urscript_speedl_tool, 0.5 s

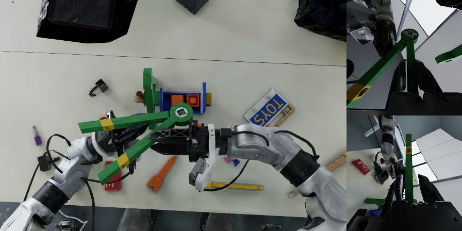R -33 605 97, -100 5 1, -4 -93 36, 31. L -58 630 142, 82 -48 33, -15 37 92, 16. Camera 834, 0 97 24, 100 0 0

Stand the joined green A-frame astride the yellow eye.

speedl(in_tool([-0.001, 0.001, 0.027, 0.00, 0.00, 0.00]), a=5) # right
rq_move(155) # right
speedl(in_tool([0.000, 0.000, 0.000, 0.00, 0.00, 0.00]), a=5) # left
rq_move(255) # left
